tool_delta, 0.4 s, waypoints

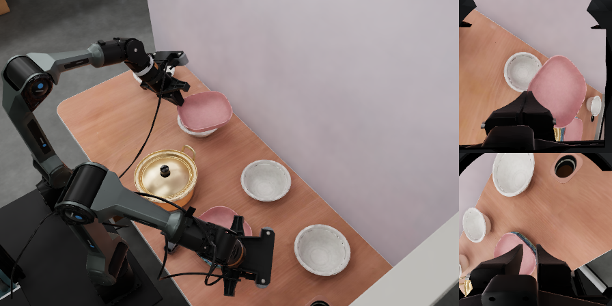R 22 976 445, 20 93 31, -13 34 -93, 25. L -145 935 902, 47 88 5, 79 -40 -46, 2. Camera 1086, 0 79 61, 100 0 0

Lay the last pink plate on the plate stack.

R565493517499508526501 L460556490495490526498
